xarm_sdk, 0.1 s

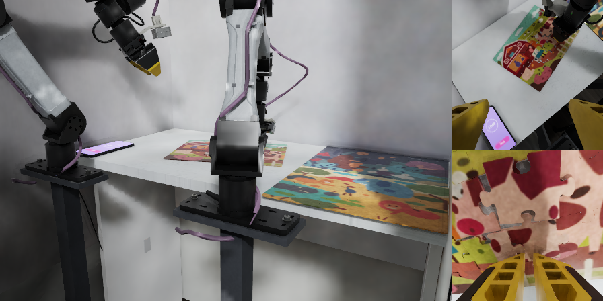R 328 -88 14, -1 5 -100, 7 -100 -5, 9. L 226 148 227, 45 -35 -82, -60 -80 1, 94. Camera -493 -505 260, 83 50 -25, 51 -86 0
right.set_servo_cartesian([327.9, -88.0, 14.1, -177.1, 0.4, 4.1])
right.set_gripper_position(82)
left.set_servo_cartesian([226.0, 148.4, 226.8, 179.5, -34.6, -36.8])
left.set_gripper_position(845)

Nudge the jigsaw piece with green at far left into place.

right.set_servo_cartesian([328.1, -84.1, 8.1, -177.8, 0.4, 4.1])
right.set_gripper_position(181)
left.set_servo_cartesian([226.0, 148.5, 226.9, 179.5, -34.6, -36.8])
left.set_gripper_position(848)
